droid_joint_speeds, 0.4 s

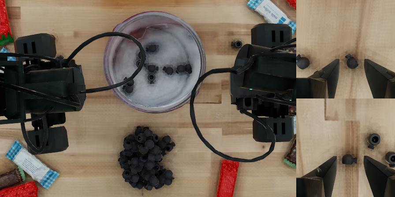R joints -9 89 43 -32 -3 -9, 35 -192 20, -1 21 -98, 100 1 -1, 32. L joints 4 98 51 -32 -1 -4, 21 150 21, 3 -21 -98, -99 -13 0, 30. Camera 2 -1 713, 2 -1 -100, 0 -100 1

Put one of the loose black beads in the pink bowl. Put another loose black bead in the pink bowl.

[0.01, 0.02, -0.04, 0.07, 0.01, 0.02, 1.00, 0.00, 0.02, -0.03, 0.05, 0.00, -0.02, 1.00]
